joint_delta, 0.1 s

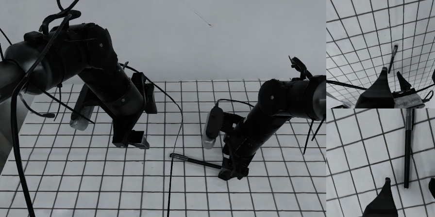R joints 25 113 -68 21 43 -63, 329 -91 29, 2 28 -96, 95 -29 -7, 60. L joints -25 101 -81 -18 60 -94, 341 79 150, 11 -32 -94, 96 -20 18, 70. Camera 15 37 570, 66 2 -75, -1 -100 -3

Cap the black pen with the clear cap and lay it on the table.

R479396505469551530510 L500500500500500500501
